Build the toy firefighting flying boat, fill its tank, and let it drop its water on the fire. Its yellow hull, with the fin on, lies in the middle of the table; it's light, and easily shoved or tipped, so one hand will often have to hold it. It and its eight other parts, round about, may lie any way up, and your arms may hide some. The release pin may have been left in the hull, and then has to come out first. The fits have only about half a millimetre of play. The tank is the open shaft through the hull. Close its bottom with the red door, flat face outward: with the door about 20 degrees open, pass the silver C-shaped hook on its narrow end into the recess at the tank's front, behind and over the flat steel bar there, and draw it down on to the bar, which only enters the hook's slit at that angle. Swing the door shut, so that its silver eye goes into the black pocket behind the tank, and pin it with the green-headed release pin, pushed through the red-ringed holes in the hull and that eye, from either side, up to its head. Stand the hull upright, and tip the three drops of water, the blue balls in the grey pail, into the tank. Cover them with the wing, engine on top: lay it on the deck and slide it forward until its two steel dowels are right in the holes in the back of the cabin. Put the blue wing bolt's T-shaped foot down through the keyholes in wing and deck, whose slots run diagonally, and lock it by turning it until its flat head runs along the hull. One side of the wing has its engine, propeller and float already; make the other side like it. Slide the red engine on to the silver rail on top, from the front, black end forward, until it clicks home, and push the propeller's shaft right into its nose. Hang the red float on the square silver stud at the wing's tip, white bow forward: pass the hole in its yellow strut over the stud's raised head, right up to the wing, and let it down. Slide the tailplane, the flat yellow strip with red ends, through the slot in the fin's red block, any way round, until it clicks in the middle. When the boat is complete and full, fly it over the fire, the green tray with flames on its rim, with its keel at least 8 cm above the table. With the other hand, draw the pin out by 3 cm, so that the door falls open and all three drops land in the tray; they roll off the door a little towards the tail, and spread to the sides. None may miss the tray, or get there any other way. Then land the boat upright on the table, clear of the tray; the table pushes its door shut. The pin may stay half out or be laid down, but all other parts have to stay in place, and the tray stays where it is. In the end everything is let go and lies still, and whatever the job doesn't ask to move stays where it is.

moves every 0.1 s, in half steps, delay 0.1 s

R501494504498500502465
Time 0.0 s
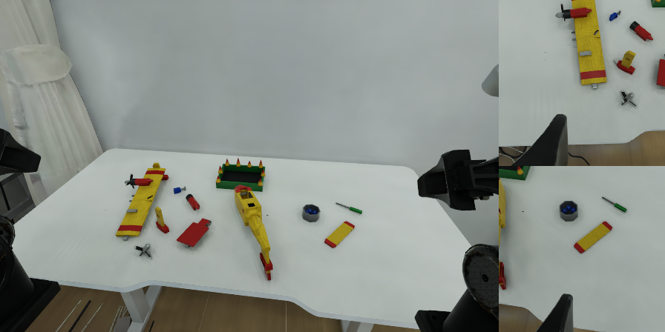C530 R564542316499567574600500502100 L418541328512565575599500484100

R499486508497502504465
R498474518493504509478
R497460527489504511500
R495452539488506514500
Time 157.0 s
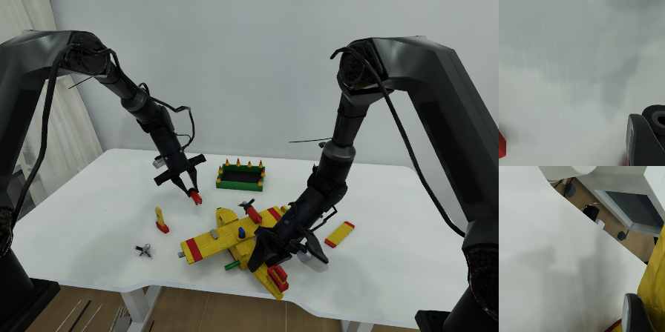C530 R503617339438571467438429466030 L463608396533594491584475548021

L527462426
L523478432
L522492439500500498490
L519502447
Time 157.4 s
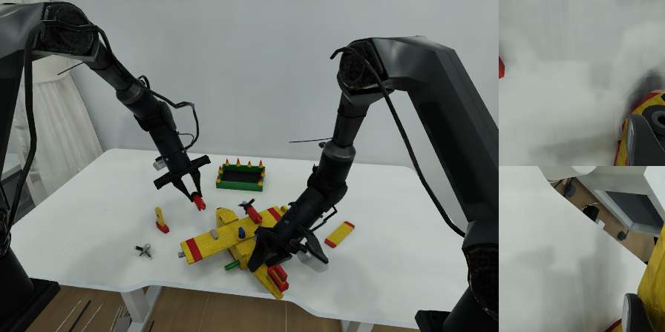C530 R503617339438571467438429466030 L467604384533594490585475547021

L515502460
L514502468
L513502474
L511504476
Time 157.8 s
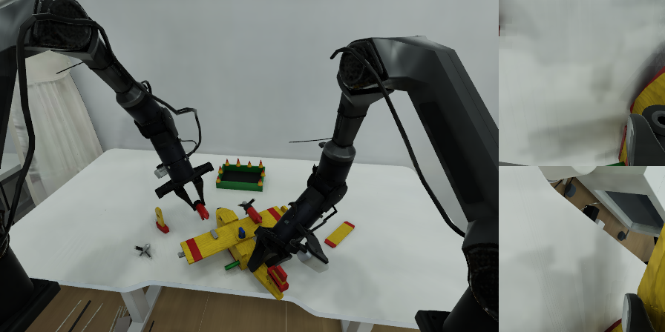C530 R503617339438571467438429466030 L470606378534594490584475548021

L508502481
L506502483
L506500483
L506500483
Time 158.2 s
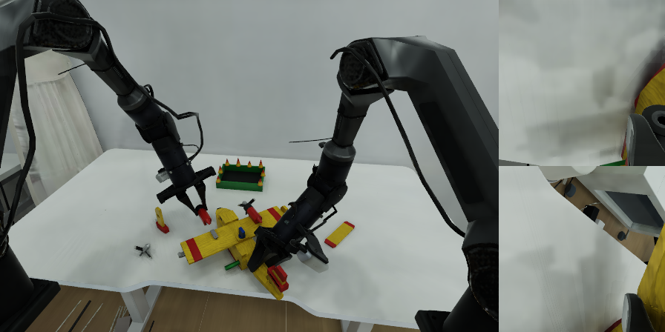C530 R503617339438571467438429466030 L471607376534594490584475548021

L506498483
L504496487
L501496492
L499496496
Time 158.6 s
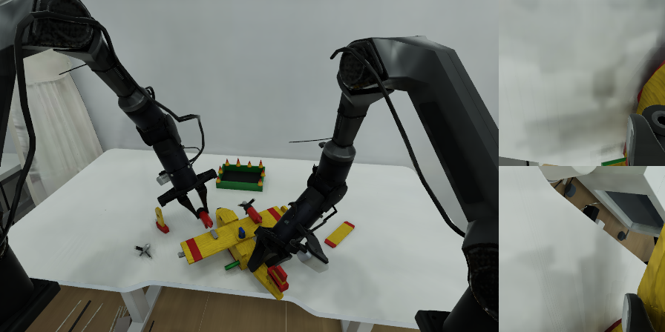C530 R503617339438571467438429466030 L472607374534594491584474548021

L499496496
L499496496
L499496496
L500496498
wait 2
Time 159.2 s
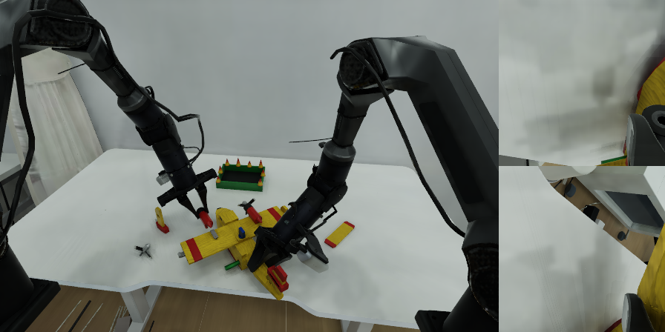C530 R503617339438571467438429466030 L472606374534594491584474547021

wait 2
L503500494
L505500489500500502490
L508500485499500504490
L508500487
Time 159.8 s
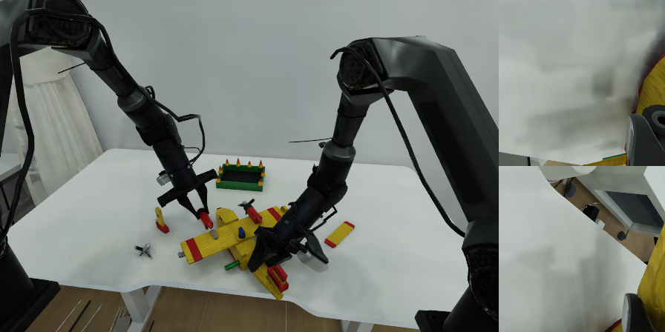C530 R503617339438571467438429466030 L473606372533594490584475547021

L505500489
L503500492
L501502494
L501502494
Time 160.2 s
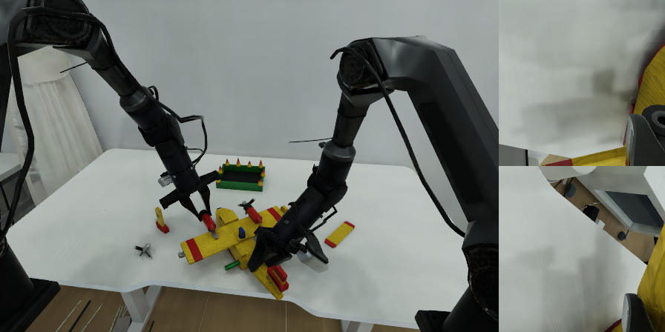C530 R503617339438571467438429466030 L474606371533594490584475548021

L501502492
L503502492
L503500494
L501500494
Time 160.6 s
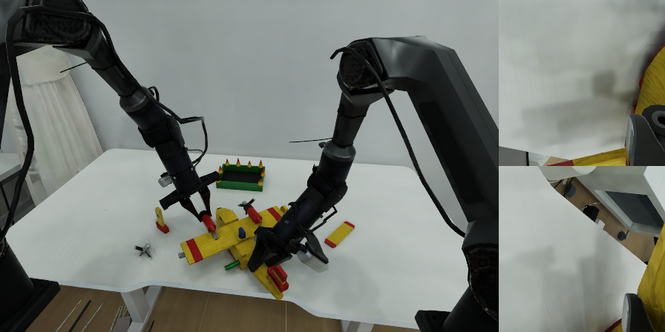C530 R503617339438571467438429466030 L474606370532594492585475547021

L501500494
L501500494
L501500496
hold
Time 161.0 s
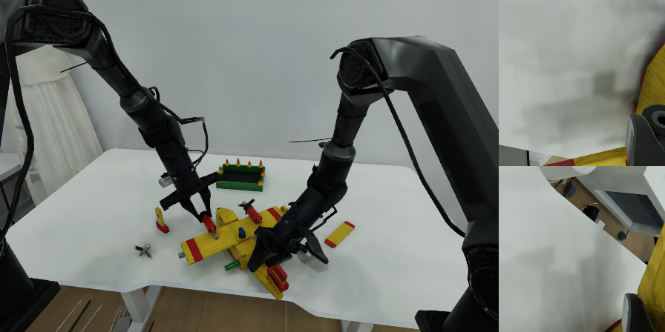C530 R503617339438571467438429466030 L474606370532594491585475547021

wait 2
L501500496
L503500490496500501490
L504500487
L506500487
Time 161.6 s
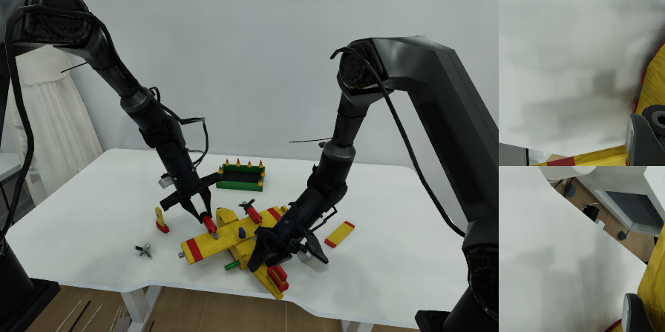C530 R503617339438571467438429466030 L475606369532594491584476548021

L506502485
L506502485
L506500485
L506500485
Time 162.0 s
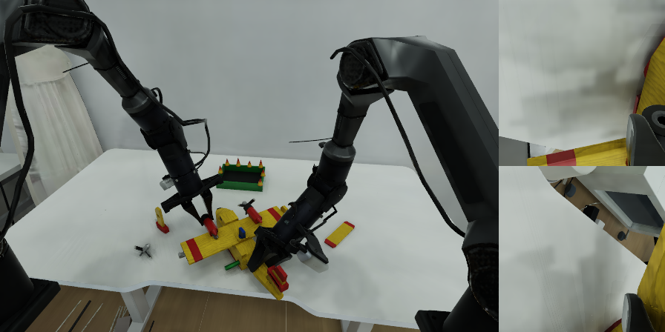C530 R503617339438571467438429466030 L476606367532594490585476547021

L506500485
L508500485
L508502485
L508500485
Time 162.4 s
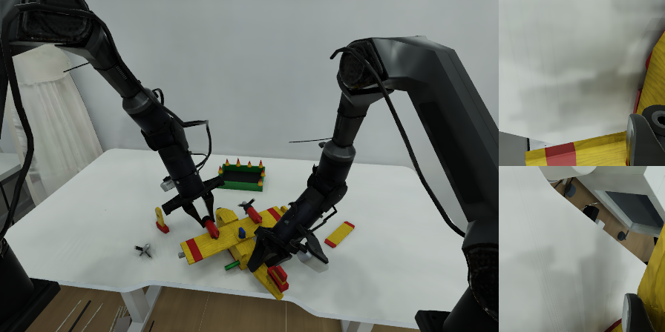C530 R503617339438571467438429466030 L477606365532594490585477547021

L506500485
L508500483
L508502485
L505502489
